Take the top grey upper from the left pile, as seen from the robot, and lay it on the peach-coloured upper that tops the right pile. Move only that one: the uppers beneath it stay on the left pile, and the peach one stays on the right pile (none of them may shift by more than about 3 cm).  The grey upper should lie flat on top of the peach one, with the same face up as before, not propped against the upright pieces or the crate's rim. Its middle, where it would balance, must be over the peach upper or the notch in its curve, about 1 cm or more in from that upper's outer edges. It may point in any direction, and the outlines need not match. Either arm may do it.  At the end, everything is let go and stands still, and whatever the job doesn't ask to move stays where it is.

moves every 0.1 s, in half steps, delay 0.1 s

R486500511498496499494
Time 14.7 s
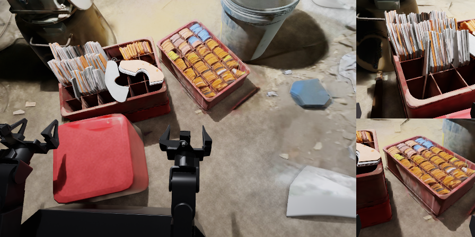C571 R502644293504533594600499496099e507644172 L387642299505532595600500495100e370644179

R470502521496492500494
R436496544490484497488
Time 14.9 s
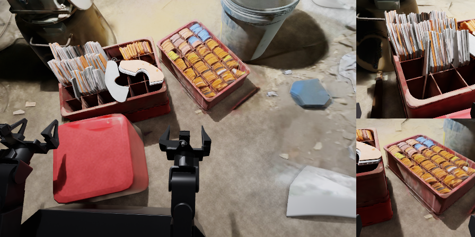C571 R500645294503535594600499497095e507644173 L387642299505532595600500495100e370644179

R414494564487480498492
R397490576487476498488
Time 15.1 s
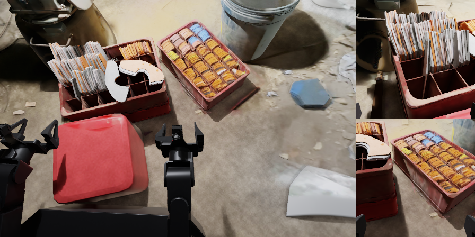C571 R495645297498539592600496503087e507644178 L387642299505532595600500495100e370644179

R388496576485476499493
R383500573483474498489
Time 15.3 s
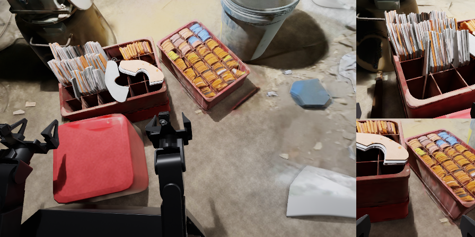C571 R485644304492544589599495511079e506644188 L387642299505532595600500495100e370644179

R385500574483474498493
R386500575483474498488
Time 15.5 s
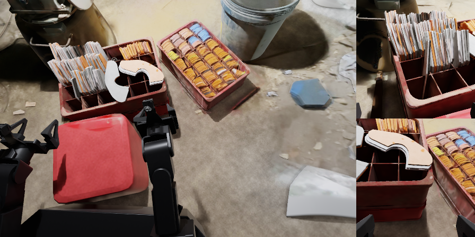C571 R472644312483551584597494523070e503642200 L387642299505532595600500495100e370644179

R385500574482474500493
R381504572480474499489e473458616
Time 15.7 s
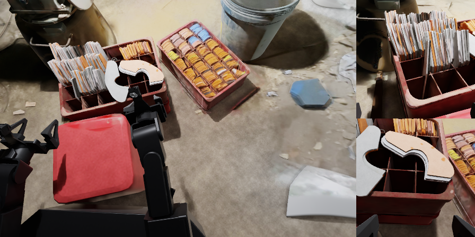C571 R465644318479555581595494529065e501640208 L387642299505532595600500495100e370644179

R379508571480474499493e474446619
R386516571482472496500
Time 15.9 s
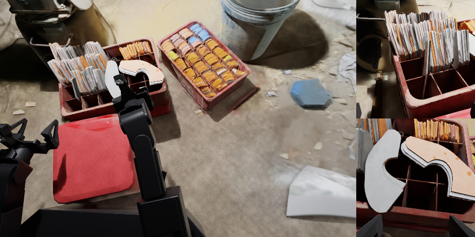C571 R455644324472560575592496538058e498636219 L387642299505532595600500495100e370644179

R388524567479474498500
R402536556482482500500
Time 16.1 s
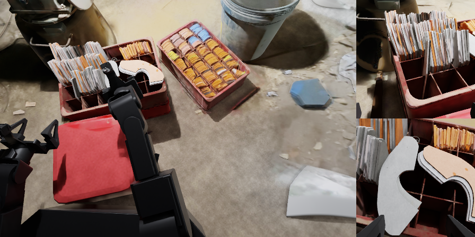C571 R443646333465566567587497548055e495629232 L387642299505532595600500495100e370644179

R415546549489490499500
R443560529491496500500
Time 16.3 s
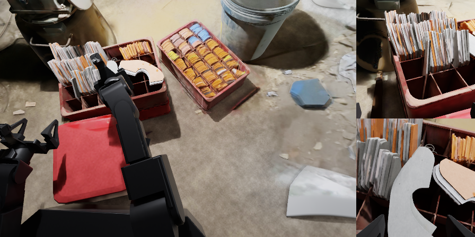C571 R437647338463566565586498551055e492625238 L387642299505532595600500495100e370644179

R462566514492498498500e485466535
R479550505e497476523
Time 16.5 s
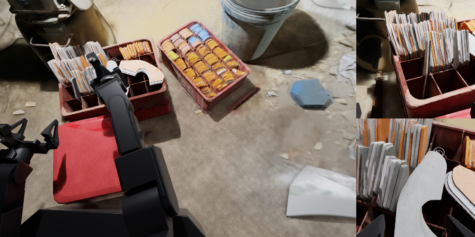C571 R432652340462567564585499552055e489621242 L387642299505532595600500495100e370644179

R491530504
R498510508
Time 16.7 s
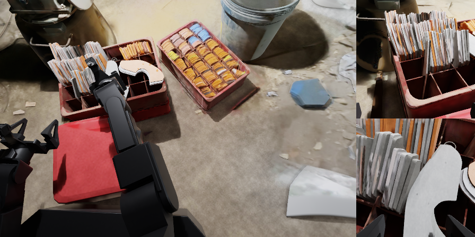C571 R429658340462568562585499553055e488619244 L387642299505532595600500495100e370644179

R498498508
R497494505
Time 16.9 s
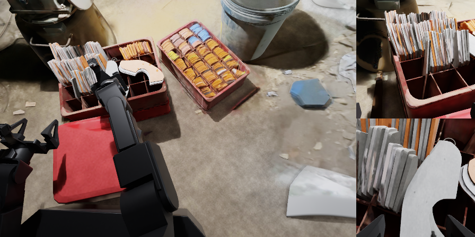C571 R430659340462569562585499553055e488619244 L387642299505532595600500495100e370644179

R497492505
R497492505
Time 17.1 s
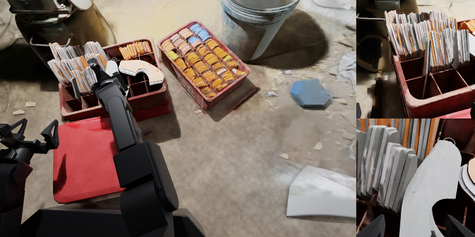C571 R430659340462569562585499553055e488619244 L387642299505532595600500495100e370644179

R495492506
R497494505
R501496503
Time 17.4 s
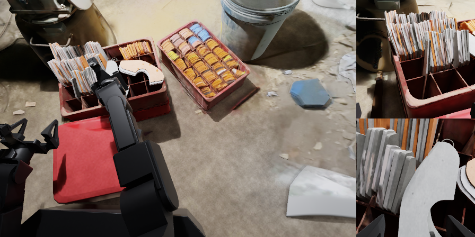C571 R430658341462569562585499553055e488619244 L387642299505532595600500495100e370644179

hold
hold
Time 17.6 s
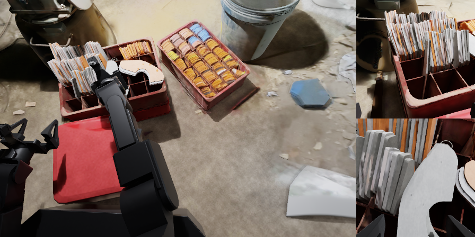C571 R430658341462569562585499553055e488618245 L387642299505532595600500495100e370644179

hold
R496510500499502502500
R491520500
R490522497
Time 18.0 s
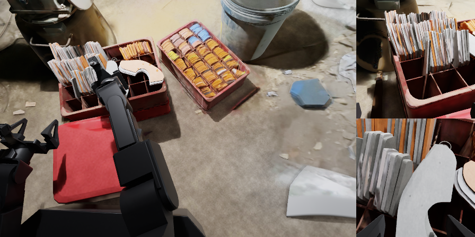C571 R431658342463568563586499552055e488618245 L387642299505532595600500495100e370644179

R486518497496500503500
R485510499
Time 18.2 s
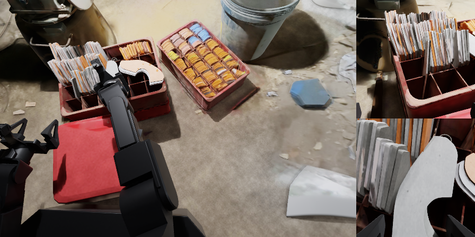C571 R431661341463569563586500551055e488618245 L387642299505532595600500495100e370644179

R486510497e501488512
R487512498e503488513
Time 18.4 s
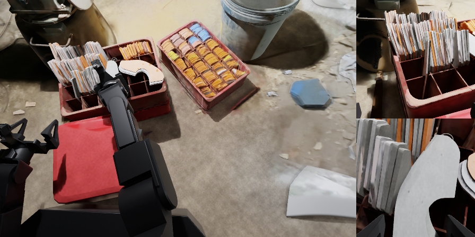C571 R430662341462568563586502550055e488618245 L387642299505532595600500495100e370644179

R496512500502496496500
R506516501
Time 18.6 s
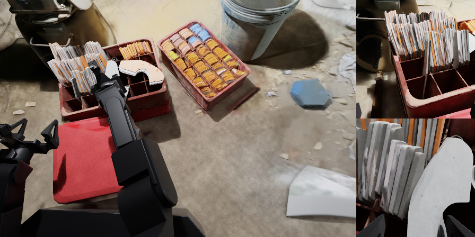C571 R427663341461568562586502552055e487617246 L387642299505532595600500495100e370644179

R503516499
R503512499
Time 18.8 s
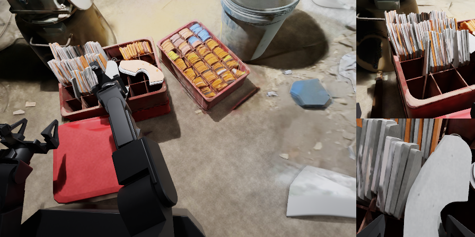C571 R428664341461568562586502551055e487616246 L387642299505532595600500495100e370644179

R502506501
hold
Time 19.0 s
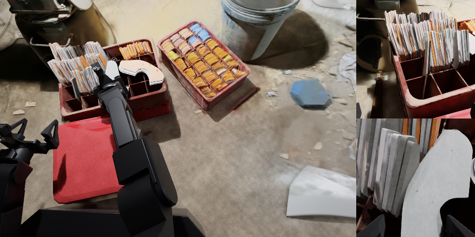C571 R428665341461568562586502551055e487616246 L387642299505532595600500495100e370644179

hold
hold
